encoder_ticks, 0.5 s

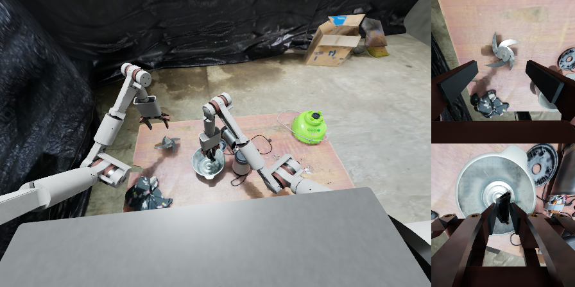R joints 134 -106 -119 -78 11 122 12, 448 -13 139, 0 1 -100, 43 -90 -1, 23. L joints -126 -91 125 -91 -22 121 -41, 606 241 191, 0 1 -100, -1 -100 -1, 77. Torso joints 558. Base. Head -6 59. Camera 116 -7 804, 51 -5 -86, -10 -100 0
3572,838,697,1165,2175,3438,2187,23,614,1012,3465,1011,1802,3426,1585,77,558,0,0,2048,1984,2717

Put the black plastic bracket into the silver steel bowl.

3493,876,657,1252,2168,3276,2177,0,614,1012,3465,1011,1802,3426,1585,78,558,0,0,2048,1985,2717
